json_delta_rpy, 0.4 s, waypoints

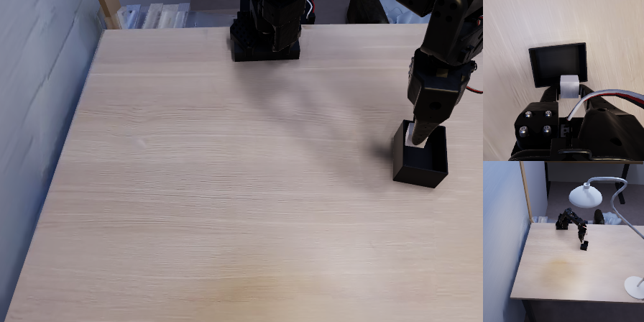R 208 156 71, 14 10 -99, 93 -36 9, 18. Camera 448 -44 408, -52 0 -86, 3 100 -2

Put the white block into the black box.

{"arm": {"position": {"x": 0.6, "y": 15.0, "z": -2.0}, "rotation": {"roll": 0.0, "pitch": -0.3, "yaw": 3.1}, "grip": 0.00}}
